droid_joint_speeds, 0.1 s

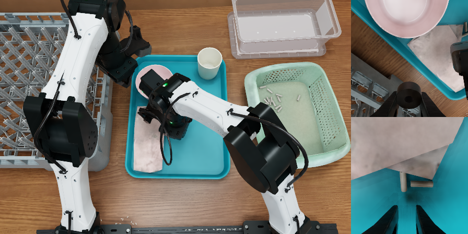R joints 44 123 91 -60 2 -24, 296 16 32, 0 -5 -100, 92 -40 2, 16. L joints -10 128 125 -94 7 35, 392 158 158, -13 -11 -99, -70 -70 17, 21. Camera 9 19 868, 36 1 -93, -2 -100 -1

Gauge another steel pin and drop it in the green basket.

[-0.01, 0.01, -0.09, 0.15, -0.01, 0.01, 0.81, 0.00, 0.00, 0.00, 0.00, 0.00, 0.00, 1.00]
